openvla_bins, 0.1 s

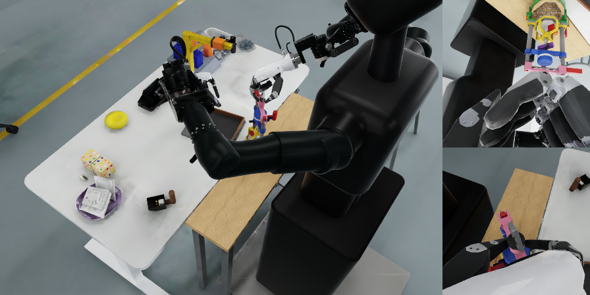R 136 -152 1231, -20 97 11, -96 -22 16, 19, tips -15 124 191, -16 171 200, -26 128 150, -48 134 143, -69 139 137. L -8 -142 1113, 75 43 51, -10 -69 72, 37, tips 58 127 193, 60 186 202, 60 135 146, 80 139 136, 101 145 128. Camera 1143, 0 -62 -78

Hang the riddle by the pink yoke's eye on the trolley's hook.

128 128 128 128 128 128 0 128 128 128 128 128 128 128 128 128 128 128 128 128 128 128 128 128 128 128 128 128 107 128 128 128 128 128 128 128 128 128 128 128 128 128 128 128
